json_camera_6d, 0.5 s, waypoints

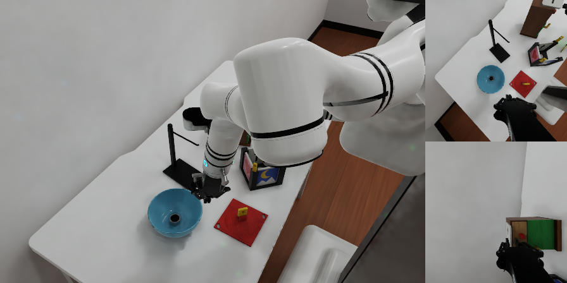R 174 -131 1071, -98 -15 13, -2 73 68, 21. L -14 137 754, -15 61 78, 97 -5 23, 3. Camera 799, 1 -73 -68
{"right": {"position": [0.174, -0.131, 1.071], "rotation": [0.194, -0.667, 0.720, -0.019, 0.731, 0.682], "gripper": 0.021}, "left": {"position": [-0.014, 0.137, 0.754], "rotation": [-0.177, -0.794, 0.582, 0.973, -0.052, 0.225], "gripper": 0.003}}

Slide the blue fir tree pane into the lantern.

{"right": {"position": [0.149, -0.135, 1.078], "rotation": [0.207, -0.663, 0.720, -0.029, 0.731, 0.682], "gripper": 0.020}, "left": {"position": [-0.014, 0.137, 0.754], "rotation": [-0.177, -0.795, 0.580, 0.973, -0.052, 0.226], "gripper": 0.003}}
